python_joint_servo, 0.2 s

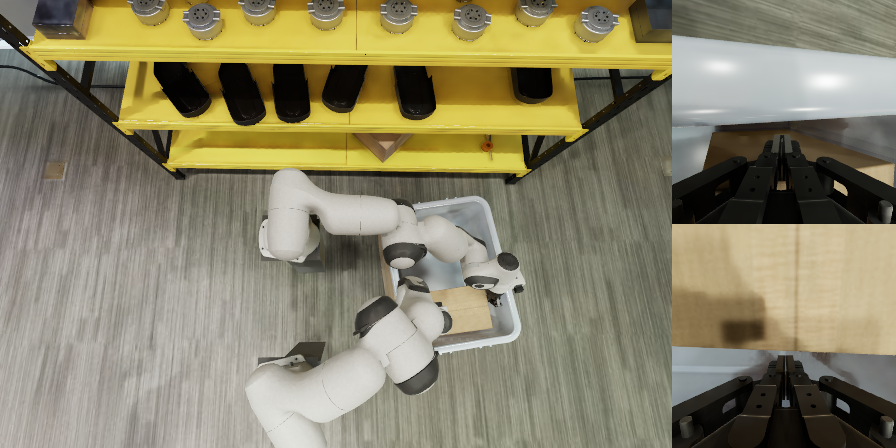R joints 34 56 -3 -119 44 168 -63, 425 -37 214, -10 5 -99, 11 -99 -6, 1. L joints -3 90 -21 -50 1 151 -55, 751 21 223, 17 -35 -92, 11 -92 37, 2. Camera 125 4 1648, 0 23 -97, 100 -2 0
right.servo_j([0.599, 0.976, -0.060, -2.075, 0.771, 2.934, -1.100])
right.gripper.move(0.001)
left.servo_j([-0.047, 1.566, -0.360, -0.879, 0.017, 2.634, -0.958])
left.gripper.move(0.002)

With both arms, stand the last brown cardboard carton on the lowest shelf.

right.servo_j([0.591, 0.997, -0.055, -2.045, 0.770, 2.939, -1.104])
right.gripper.move(0.000)
left.servo_j([-0.062, 1.596, -0.366, -0.835, 0.016, 2.623, -0.954])
left.gripper.move(0.001)
